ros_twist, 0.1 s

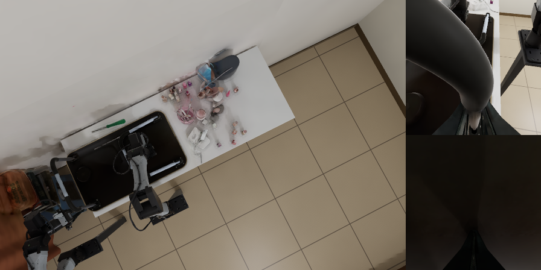R 315 -289 23, 4 -4 -100, 1 -100 4, 0. L 202 80 173, 13 -86 -49, -99 -16 3, 16. Camera 161 -524 1466, 8 -5 -100, -44 -90 1

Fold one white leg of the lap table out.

right_twist: {linear: {x: 0.000, y: 0.000, z: 0.000}, angular: {x: 0.00, y: 0.00, z: 0.00}}
right_gripper: {position: 0.000}
left_twist: {linear: {x: -0.002, y: 0.019, z: 0.003}, angular: {x: -0.10, y: 0.00, z: 0.00}}
left_gripper: {position: 0.013}
